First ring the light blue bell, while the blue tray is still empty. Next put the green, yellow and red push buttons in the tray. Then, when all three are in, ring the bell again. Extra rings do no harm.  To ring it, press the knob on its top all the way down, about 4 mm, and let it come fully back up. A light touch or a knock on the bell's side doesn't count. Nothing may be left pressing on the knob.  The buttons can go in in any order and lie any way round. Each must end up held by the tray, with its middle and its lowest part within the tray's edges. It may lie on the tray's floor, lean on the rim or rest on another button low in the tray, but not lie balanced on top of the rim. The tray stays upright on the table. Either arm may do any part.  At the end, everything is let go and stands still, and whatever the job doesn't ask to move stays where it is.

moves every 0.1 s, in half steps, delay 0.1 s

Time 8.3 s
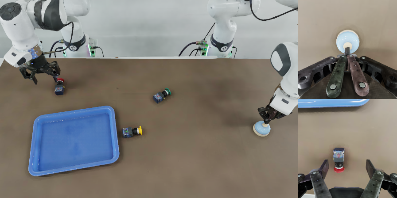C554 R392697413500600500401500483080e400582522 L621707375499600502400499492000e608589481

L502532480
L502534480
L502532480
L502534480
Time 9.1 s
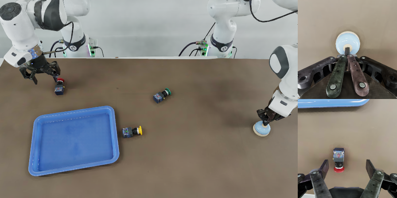C554 R392697413500600500401500483080e400582522 L621710374499600501400499492000e608589480

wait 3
L500484500
L500468500
L500446500
L501426497
L503436495
L502456493
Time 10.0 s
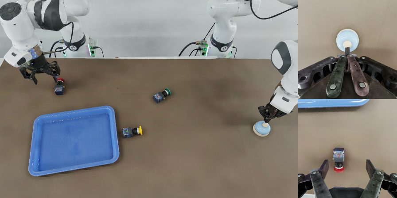C554 R392697413500600500401500483080e400582522 L621704375499600501400500492000e607588483

L502480493
L502494493
L502500493
L501500491
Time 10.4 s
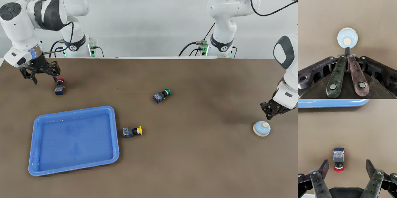C554 R392697413500600500401500483080e400582522 L621699375500600501400500492000e607587485

L501500491
L501500491
L502502493
L502504493
L501506496
L501506496
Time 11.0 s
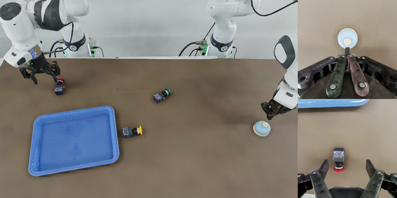C554 R392697413500600500401500483080e400582522 L621699375500600501400500492000e607587485

L501504497
hold
hold
hold
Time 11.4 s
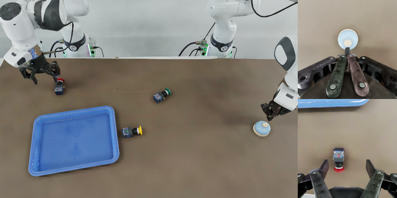C554 R392697413500600500401500483080e400582522 L621700374500600501400500492000e607587484

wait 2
R513520519
R525538538
R528538539
R530554539
R529560530
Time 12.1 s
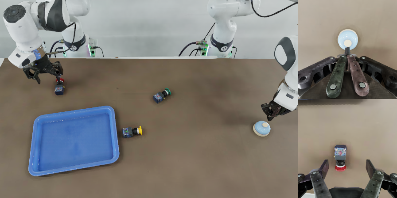C554 R394702418499600502402500483080e401582522 L621700374500600501400500492000e607587484

R528562527
R525562519
R520554510
R517548501
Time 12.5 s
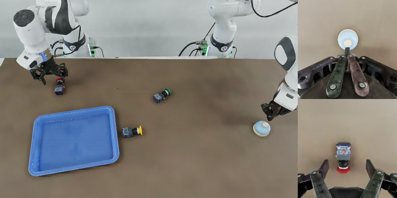C554 R395708421499600501402499483080e401582523 L621700374500600501400500492000e607587484

R515538495
R516536492
R516538491
R516540491
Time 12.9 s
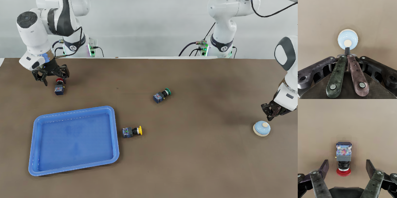C554 R395712422499600500401499483080e401582522 L621700374500600501400500492000e607587484

R516540491
R516540491
R516536491
R516534491
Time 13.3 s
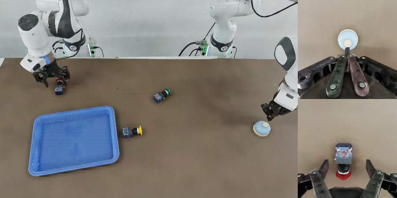C554 R395714422499600500401499483080e401581520 L621700374499600501400500492000e607587484

R516530491
R516528491
R516524491499502498460
R515522493499502498460
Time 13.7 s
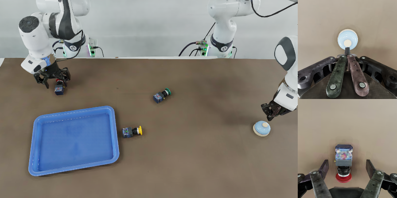C554 R395716422499600500401499483079e401581518 L621700374499600501400499492000e607587484

R515520493499500498460
R515520493499500498460
R515520493499500498460
R506518494499502498461e496498476
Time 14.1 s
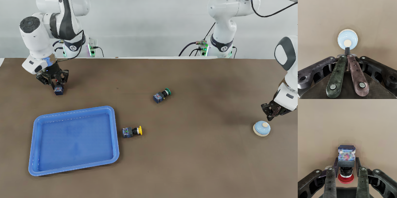C554 R397716422500600500401500483036e401581518 L621700374499600501400499492000e607587484

R501520496500502500467
R501520496500502500467
R501520496500502500468
R501520496
R501520496
R501520496
R501520496
R501520496
R501520496
R501520497
R501520497
R501520497
R501520497
R501520497
R501520497
R501490496
R501460496
R510422478502486499490
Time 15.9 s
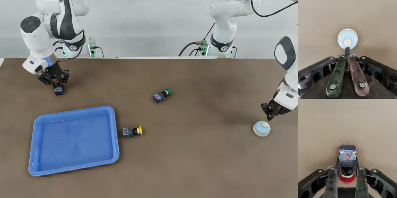C554 R397716422500600500401500483033e401581518 L621699375499600501400499492000e607587484

R517386461500474500490
R526390437500464500490
R530412425497462499490
R531442420500462500490
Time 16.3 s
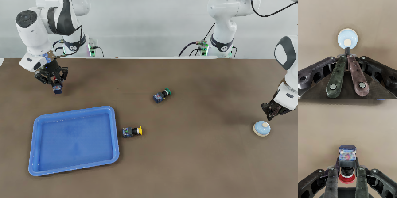C554 R401704415500600500404500474033e401581520 L621699375499600501400499492000e607587484

R519472443502472499490
R519492435506472500490
R519502424506468500490
R525504410507464502490
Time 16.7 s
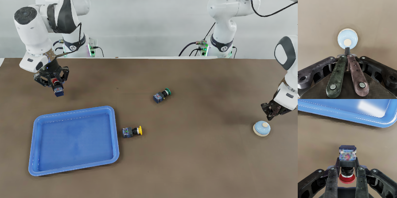C554 R405698406501600497408499460033e400581515 L621699375499600501400499492000e607587484

R517504425507472502490
R518504420505472503490
R519502418505468503490
R523498408503464503490
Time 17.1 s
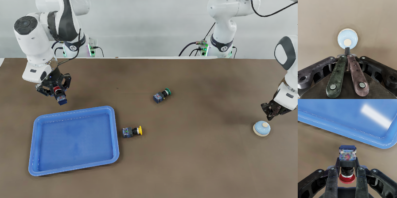C554 R410699395502600498414501449033e400581504 L621699375499600501400499492000e607587484

R516498427504472505490
R517500423504470505490
R517500418504468507490
R521498409504464507490
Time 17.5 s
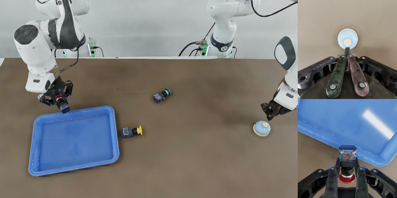C554 R415699385503600498422501438033e401582494 L621699375499600501400499492000e607587484

R512498427504470507490
R512508422504470507490
R511516418502466508490
R515520411503464510490
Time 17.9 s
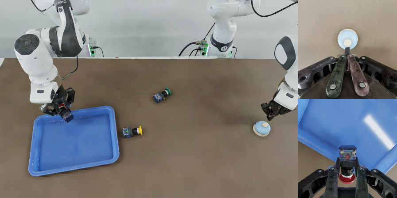C554 R420700373504600499432502427033e401585482 L621699375499600501400499492000e607587484

R512536420503464510490
R507546432503466510490
R500548449503472510490
R493546465501478508490
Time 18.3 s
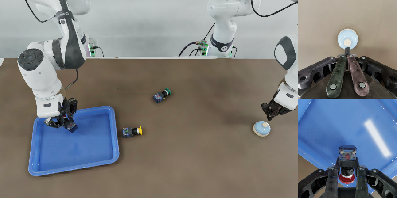C554 R424704365504600500442502419033e402589474 L621699375499600501400499492000e607587484

R487538473499482509490
R485530480498486507490
R484522484498488507490
R484518484498490507490
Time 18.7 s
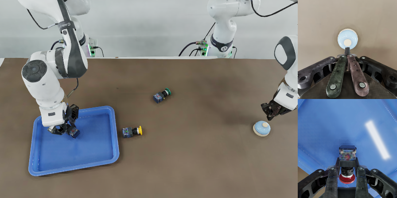C554 R424711363503600501446503416033e403591468 L621699375499600501400499492000e607587484

R485516486498492507490
R483514487498492507490
R483516487498492507490
R483514487496492508490
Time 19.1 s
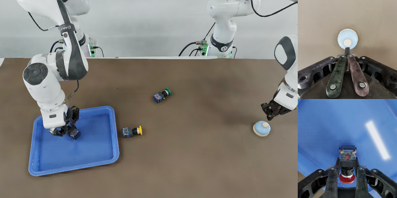C554 R424713363504600501446503416033e403592467 L621699375499600501400499492000e607587484

R483512487496492508490
R484510489499492509490
R482508491499492509490
R482506491499492509526
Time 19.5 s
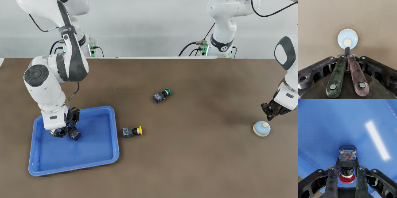C554 R424715363504600501447503416033e403593466 L621699375499600501400499492000e607587484

R484504490498492507526
R484502490498492507526
R484502489498492507517
R486502490498494507505
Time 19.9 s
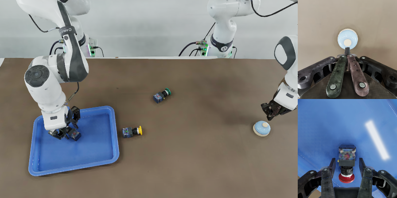C554 R424715363502600501448502415056e403593466 L621699375499600501400499492000e607587484

R489502491499496504500
R494502494
R494502496
R497502497
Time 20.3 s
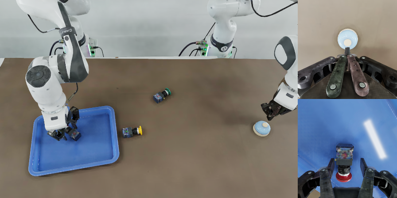C554 R423715362500600501449501414058e403593465 L621699375499600501400499492000e607587484

hold
hold
hold
hold
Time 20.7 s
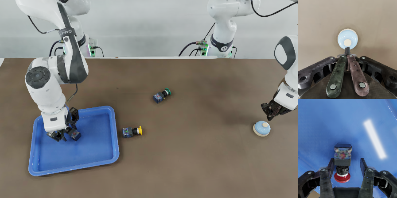C554 R422716361500600501449501414058e403593465 L621699375499600501400499492000e607587484

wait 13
R501472502
R503446501
R528424501498490501500
R552410506497478499500
R579428510497468499500
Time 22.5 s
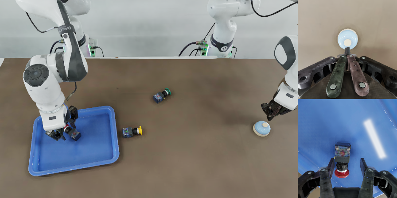C554 R423710360500600501451501413058e403593466 L621699375499600501400499492000e607587484

R595452513499462498500
R580476512500468500500
R578494508500466500522
R577502504500464500522
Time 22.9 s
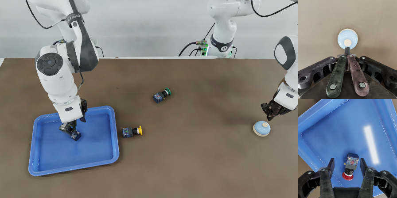C554 R436702362500600500467500405058e405591469 L621699375499600501400499492000e607587484

R568506501500470500521
R575508498500468500508
R583512496500464500500
R573512493502470499500
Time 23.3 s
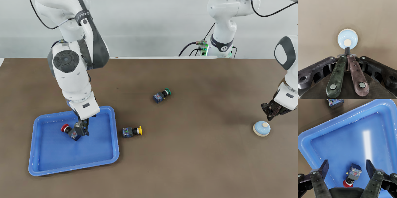C554 R448702363500600500486500401080e408592468 L621699375499600501400499492000e607587484

R578512493502468499500
R575510492502468499500
R573510491502470499500
R554510491500478500500
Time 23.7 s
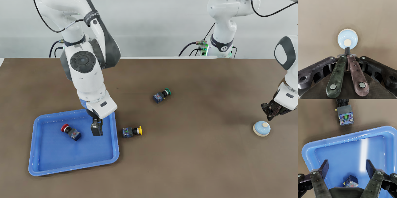C554 R458702364500600500500500400080e410594466 L621699375499600501400499492000e607587484

R547508491500482500500
R540508493500484500500
R538508494501484497500
R536508494501486497500
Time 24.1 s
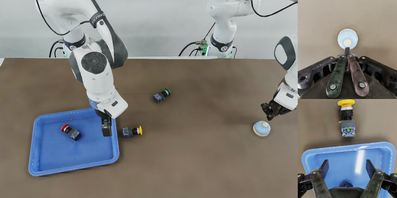C554 R465703363499600500511500401080e412596464 L621699375499600501400499492000e607587484

R534508495502488499500
R530508494502490499500
R530506494500490500500
R530506494500490500500
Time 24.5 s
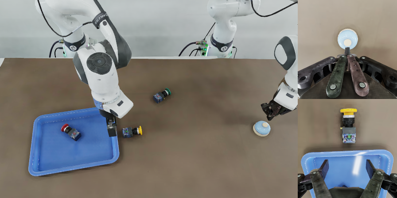C554 R468703363500600500515500401080e413596463 L621699375499600501400499492000e607587484

R528506495500490500500
R522508497502492499500
R516508497
R511508496
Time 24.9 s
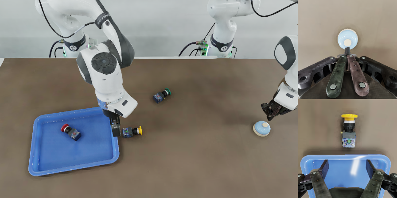C554 R471703363499600500519500402080e414597462 L621699375499600501400499492000e607587484

R509506495
R509506495
R510504497
R506504498
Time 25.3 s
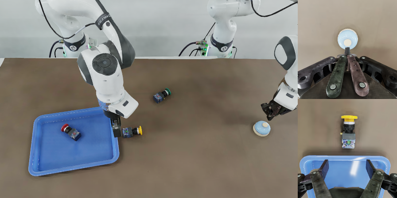C554 R472704363499600501520501402080e414598461 L621699375499600501400499492000e607587484

hold
hold
hold
hold
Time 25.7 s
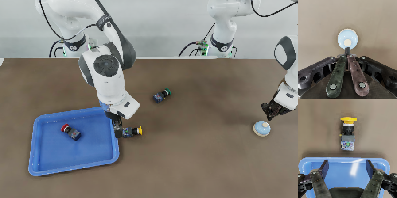C554 R473704363500600501520501402080e415598460 L621699375499600501400499492000e607587484

hold
R524504509
R552510517
R549510515
R546528512
R536542507
